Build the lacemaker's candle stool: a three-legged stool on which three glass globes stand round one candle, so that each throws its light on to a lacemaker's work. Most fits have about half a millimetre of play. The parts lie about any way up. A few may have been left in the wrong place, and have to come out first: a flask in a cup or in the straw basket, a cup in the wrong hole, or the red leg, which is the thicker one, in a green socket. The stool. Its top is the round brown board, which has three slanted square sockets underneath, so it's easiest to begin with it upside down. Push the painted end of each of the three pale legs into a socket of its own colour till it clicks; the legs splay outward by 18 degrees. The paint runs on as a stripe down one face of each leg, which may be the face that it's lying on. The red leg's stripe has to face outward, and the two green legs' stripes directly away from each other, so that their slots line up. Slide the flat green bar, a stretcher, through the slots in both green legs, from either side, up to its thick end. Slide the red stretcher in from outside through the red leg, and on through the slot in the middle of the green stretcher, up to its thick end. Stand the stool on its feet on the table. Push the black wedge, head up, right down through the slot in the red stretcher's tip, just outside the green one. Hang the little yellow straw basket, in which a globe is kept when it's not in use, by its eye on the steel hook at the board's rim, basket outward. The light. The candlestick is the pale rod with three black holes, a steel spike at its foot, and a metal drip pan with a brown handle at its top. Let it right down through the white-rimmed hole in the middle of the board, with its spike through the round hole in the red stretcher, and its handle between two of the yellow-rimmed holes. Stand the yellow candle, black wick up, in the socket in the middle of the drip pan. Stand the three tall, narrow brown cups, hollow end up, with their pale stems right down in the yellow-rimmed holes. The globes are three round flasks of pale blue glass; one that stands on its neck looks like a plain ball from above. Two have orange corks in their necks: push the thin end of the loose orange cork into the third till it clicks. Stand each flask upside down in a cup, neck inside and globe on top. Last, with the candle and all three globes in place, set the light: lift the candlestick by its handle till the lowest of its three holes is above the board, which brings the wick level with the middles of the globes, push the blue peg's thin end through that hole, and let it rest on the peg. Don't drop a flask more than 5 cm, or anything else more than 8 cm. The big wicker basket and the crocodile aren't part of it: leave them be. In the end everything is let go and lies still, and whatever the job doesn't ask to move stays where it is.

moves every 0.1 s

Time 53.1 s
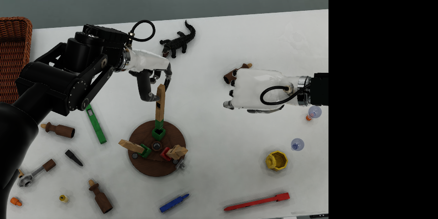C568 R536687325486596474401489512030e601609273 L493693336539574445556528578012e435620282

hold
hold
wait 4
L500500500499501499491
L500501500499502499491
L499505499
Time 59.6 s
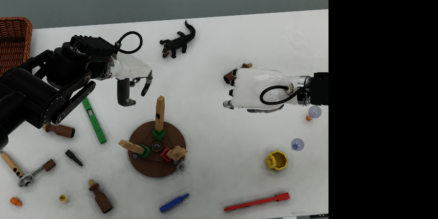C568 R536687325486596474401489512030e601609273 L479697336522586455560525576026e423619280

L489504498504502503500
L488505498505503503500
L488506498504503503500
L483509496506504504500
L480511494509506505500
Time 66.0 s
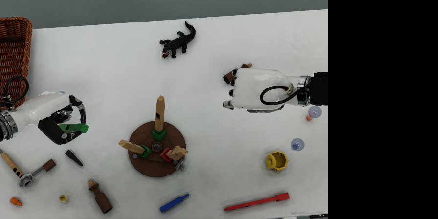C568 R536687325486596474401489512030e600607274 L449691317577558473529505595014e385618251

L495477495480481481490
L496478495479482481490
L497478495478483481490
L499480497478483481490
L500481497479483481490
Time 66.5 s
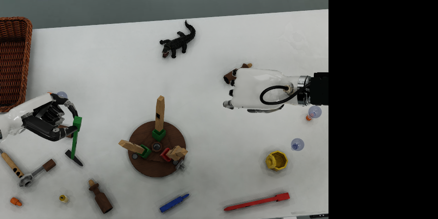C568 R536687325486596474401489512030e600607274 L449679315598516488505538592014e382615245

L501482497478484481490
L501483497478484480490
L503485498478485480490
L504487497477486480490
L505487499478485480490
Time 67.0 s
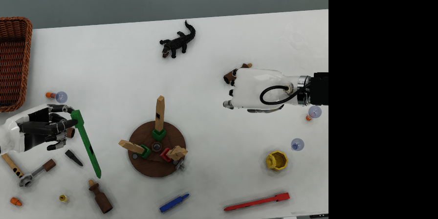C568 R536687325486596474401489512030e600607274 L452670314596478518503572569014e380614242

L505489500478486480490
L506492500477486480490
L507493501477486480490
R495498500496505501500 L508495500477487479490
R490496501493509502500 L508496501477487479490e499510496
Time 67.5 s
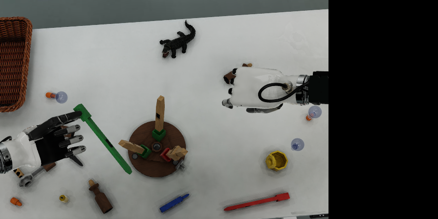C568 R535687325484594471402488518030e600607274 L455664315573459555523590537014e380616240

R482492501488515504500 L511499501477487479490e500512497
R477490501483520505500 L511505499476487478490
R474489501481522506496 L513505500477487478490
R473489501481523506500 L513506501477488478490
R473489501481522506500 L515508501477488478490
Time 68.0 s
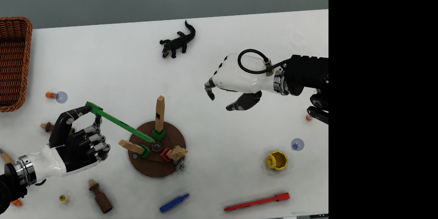C568 R523681326458578454419492559030e597607277 L461665316539467586555583508014e381622240

R473489500481522506500 L516509501477488478490
R473490500481523506495 L519512500476489478490
R472490500480523507495 L519515500476489478490
R473489500480522507500 L521517499477489478490
R473490500481522506500 L522519500477488478490
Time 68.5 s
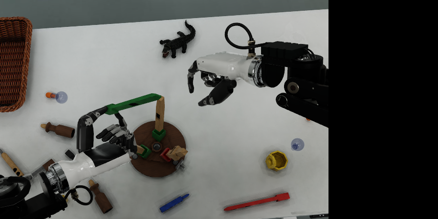C568 R509675328428553455454512588026e592609281 L469672318509498600584554494014e385634243

R473490500481523506500 L525522499476488477490
R472489500481523506500 L529525498476489477490
R473489500481521506500 L530529498476490478490
R473489501482521506500 L531529498477490479490
R480492502487516504500 L525524498482492484490
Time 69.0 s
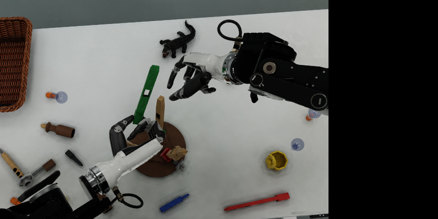C568 R496670328408532475490541591026e584610285 L482684318496538592599516498014e395649245

R485494500491511503500e486488506 L519518498487494488490e520527491
R492497501496506502500e491487503 L509509500493497494490e511517491
R497496502 L505508495496500498490
L500503499
hold
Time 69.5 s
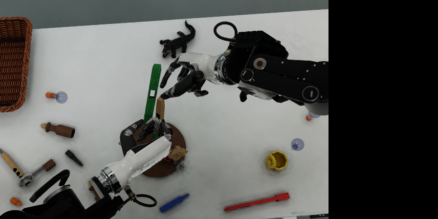C568 R493669328406528480495546589026e581607287 L486687318496546589600508501014e400655243

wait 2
R496504498500501501500
R493508495500501502500
R490512491
R491511493499500501500e490495503
R492509494e489491503
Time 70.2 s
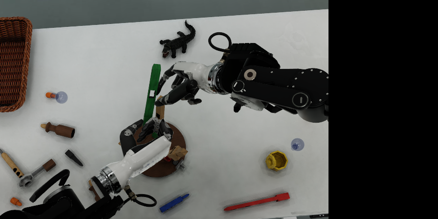C568 R490673326405526482496546588026e579608287 L486687318496547588600508501014e400655243

R494504497
R494503496
R494505496
R495506496
R496505497e493494502
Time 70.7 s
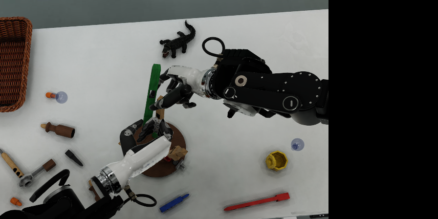C568 R488676325405526482495546588026e576607288 L486688318496547588600508501014e400655243

R497503499500500500485e492491501
R497501501501500500485
R498501500501500500493
R498502500
R499501499500500500496
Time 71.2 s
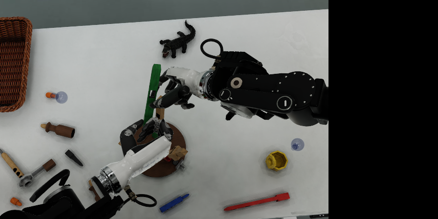C568 R487676325405526482496545589005e574605289 L486687318496547588600507501014e400655243

R499501499
hold
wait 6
L500499500501500500514
L500499500501500500512
L499499499500500500523
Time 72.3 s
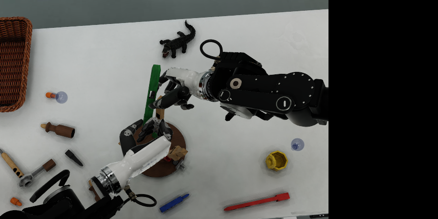C568 R487677325405526482496546589005e574606289 L486687318496546589600508501021e400656243

L499499498500500500517
L499499497500500500509e501505491
Re496493500 L500499496e501506490
R500498500500499501499e498493500 L502501484
R500495500500498502499 L502498478
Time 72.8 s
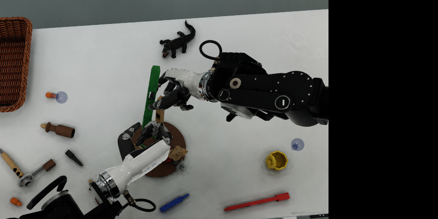C568 R486676324405525481494546588005e574605289 L485686314495546589600508501031e399657239

R502485500500494510499 L499497477507502504500
R504475501501489517499 L498495478513503508500
R508468502501487522499 L496493487520504511500
R508463502500485526499 L495490496526505514500
R508471503500488521499 L492493501528504517500
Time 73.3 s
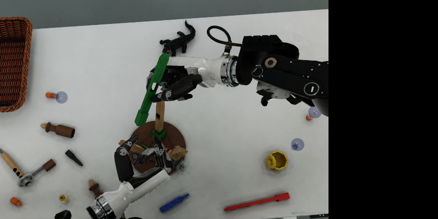C568 R487661322410490457456536582005e582608286 L484682307496511599596527501031e396655236

R507481503500492515499 L493491503529505517500
R503491502500496508499 L493491503529505517496
R501499503 L493491503529505517500e499498501
L494492503528505517500e499499501
L493494502527505517500
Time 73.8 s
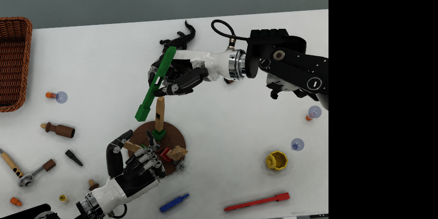C568 R488657322414482452449532580005e583611286 L481676308511458590584552514031e395654238

L495495502521504513500
L496496503516502509500
L498499501508501505500
hold
hold
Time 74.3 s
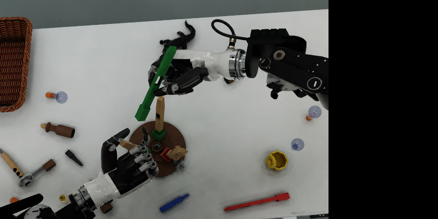C568 R488657323414482452449531580005e583611286 L480675309519443580579557522031e395653240

hold
L503496503500502500500
L505492507499503499500
L503492506
L504491505
L505490507
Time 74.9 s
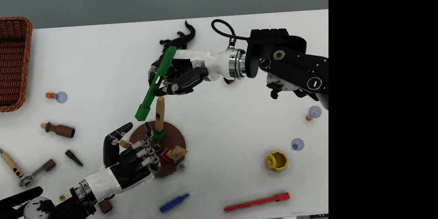C568 R488657323414482452449531580005e583611286 L482672311521444580580557519031e395652242

L505487509
L504492505
L504492505
L505491506
L505492505500501499486
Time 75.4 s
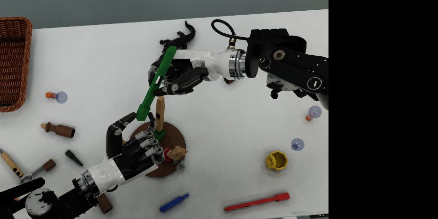C568 R488657323414482452449531580005e583611286 L483667314521444580580557519028e395651244

L503497503500501499486
L502499502500500500489
L501499502500500500495
L501499501500500499488
L501499501500500499489
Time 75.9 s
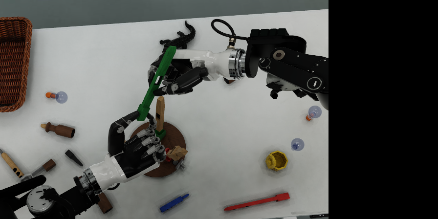C568 R488657323414481452449531580005e583611286 L484667315521444580580557519014e396651245

L500499500500500499489
hold
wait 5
R501500500500500499516
R501500500500500499516
R502500500500500500518
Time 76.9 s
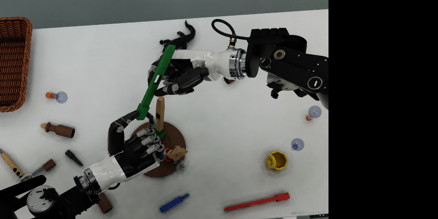C568 R488657323414482452449532580014e583611286 L484667315520444580580556519014e396651245

R501498500500500501514
R503498500500500501508
R504497501
R510495507 L500501499
R515493513501499500500 L499502498
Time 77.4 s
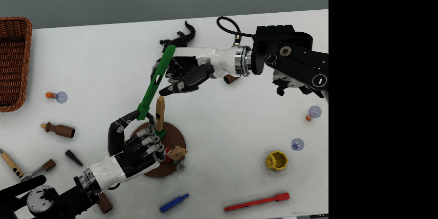C568 R492656324414482452448532579022e583611286 L484667315520444580580556519014e395650244

R515501518507496495500 L490506488498500504490
R512510518512493491500 L481510479497500506490
R503524514517488486500 L468517468495499509490
R496536511521484482500 L460522460493499511490
R490539508523482482505 L456526458491499513490
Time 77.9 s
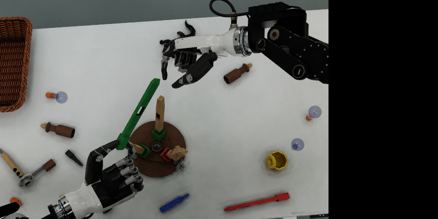C568 R496669332426520436440523576023e574611289 L472674300528454584572568513014e386641234

R490539508523482482505 L455528459491498515490
R490539508522483482500 L456530459491497517490
R490539507522483482500 L458532459490497517490
R491530504517487486500 L463535463488497519490
R491520502512490490500 L466538467487497520490
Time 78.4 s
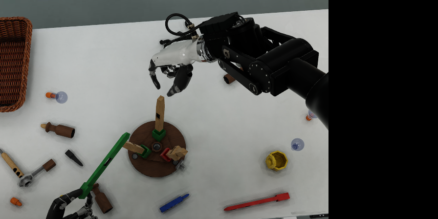C568 R494688336458563435426517565024e559613292 L452691279535480592547588501014e378626223

R495510502506495495500 L475534476489497518490
R496502499e501505500 L482531483490497517490
Re505505500 L491525490492497513490
L496521495493498511490
L503517501494498508490
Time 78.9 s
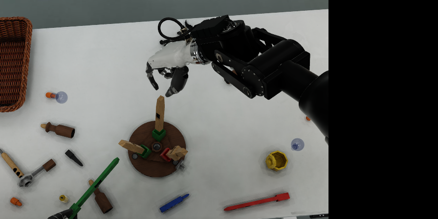C568 R493690337461567436425517564024e557615292 L445706273532505594522597487014e377625221

L508512507496499506490
L510506509498499504490
L509501510
L506500506
L502500503
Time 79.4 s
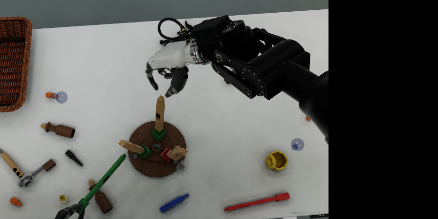C568 R493690337461567436425517564024e557615292 L449709276531509595518597484014e379629224

hold
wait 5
R500506498
R499512496
R499516495
R499515494
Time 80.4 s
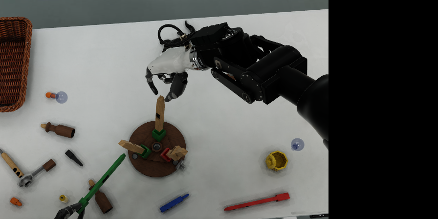C568 R492694335461566436425517564024e557617291 L449709276531509595518597485014e379629224

R499513495
R499509497
R500508498
R500507499
R500508499
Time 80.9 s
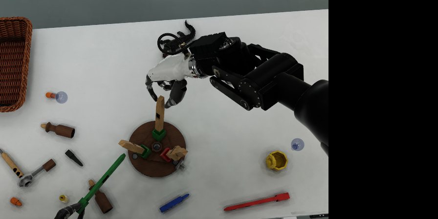C568 R492698333461566436425517563024e557620291 L449709276531509595518597485014e379629224

R500506499
R499504500501500500488
R498503501501500500488
R498503500500500499489
R499502500500500499494
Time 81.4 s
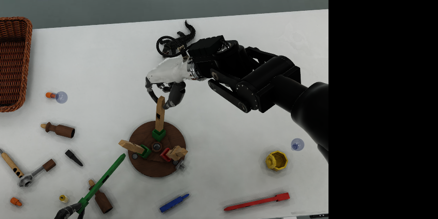C568 R492700333461567436425517564013e557621291 L449709276531509595518597485014e379629224

R500501500500500500490e502505499
R500501500500500500491e503505499
R501501501500500500492
R500501500500500500492
hold
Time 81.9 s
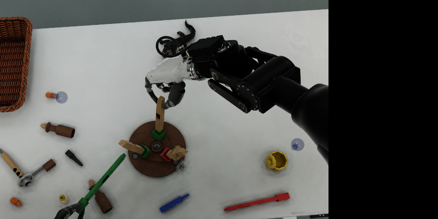C568 R492700333461567436424517563013e557622291 L449709276531509595518597485014e379629224

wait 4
L501500500
L502499500498500499490
L504499503
L507498506
L508499508
L509499508
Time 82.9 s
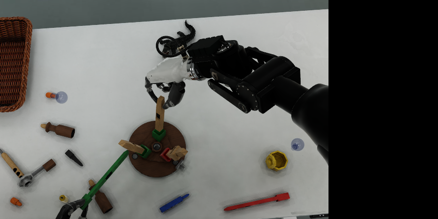C568 R492700333461567436425517563012e557622291 L451709279531511595518597483014e379631226

L508499508
L508499508
L509500510
L510500511
L509500510
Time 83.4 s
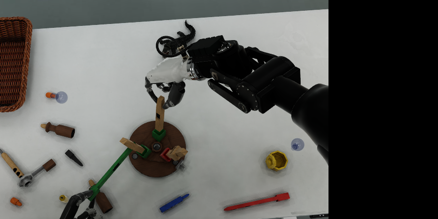C568 R492700333461567436425517563012e557622291 L455709284531511595519597483014e381634229

L509500510
L510500511
L510500511
L509499509
L508499508
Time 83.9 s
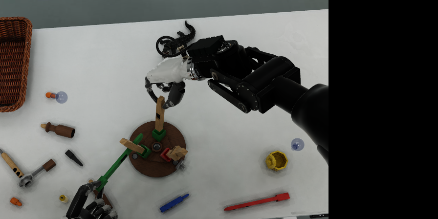C568 R492700333461567436425517563012e557622291 L459709289531511595518597483014e383638232

L507500508
L506500507
L504499505
L504499504
L505500505
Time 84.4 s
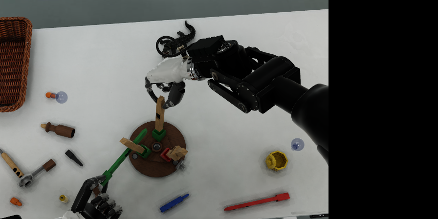C568 R492700333461567436425517563012e557622291 L461709292531511595518597483014e384640235

L505500505
L505500505
L504500504
L504499504
L503499503
